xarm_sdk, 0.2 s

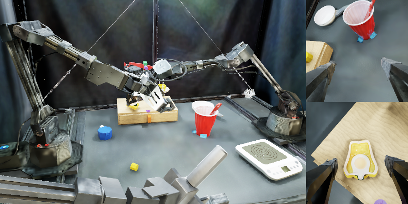R 261 140 98, 52 39 -76, 60 -80 0, 63. L 2 55 200, 39 -79 -48, -91 -24 -34, 62. Camera -745 287 525, 90 -21 -39, -23 -97 1
right.set_servo_cartesian([260.9, 140.1, 97.6, -179.9, -40.7, 36.9])
right.set_gripper_position(850)
left.set_servo_cartesian([2.1, 54.8, 200.0, -144.8, -54.0, -104.9])
left.set_gripper_position(843)

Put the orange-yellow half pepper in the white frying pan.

right.set_servo_cartesian([261.2, 140.5, 81.9, -180.7, -39.8, 37.8])
